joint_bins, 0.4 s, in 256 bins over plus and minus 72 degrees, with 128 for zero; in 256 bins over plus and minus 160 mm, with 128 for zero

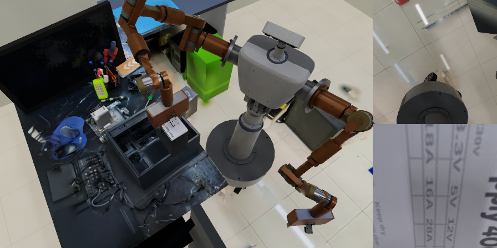R joints 41 63 -13 -73 125 93 -12, 558 -194 401, -1 -1 -100, 95 -31 0, 81. L joints 42 102 -106 -116 19 146 -33, 481 464 88, 13 1 -99, 65 -76 7, 84. Base. Camera 937 180 1285, -41 -31 -86, -61 80 0

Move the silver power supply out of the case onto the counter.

128 149 133 137 131 126 142 121 128 128 128 128 128 128 128 254 128 128 128
